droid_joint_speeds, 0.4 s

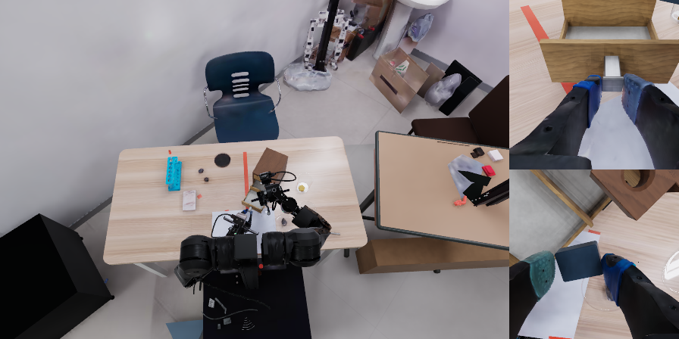R joints 30 27 -49 97 30 -32 -84, 299 -96 130, 28 2 -96, 22 -97 4, 33. L joints 5 -20 53 74 -21 17 -25, 256 -5 90, 84 -49 -22, -50 -86 0, 14. Camera -188 -4 1346, 46 -3 -89, -7 -100 -1

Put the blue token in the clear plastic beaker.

[0.02, 0.20, 0.23, -0.14, 0.18, 0.15, 0.04, 1.00, 0.00, 0.00, 0.00, 0.00, 0.00, 0.00, 0.00, 1.00]
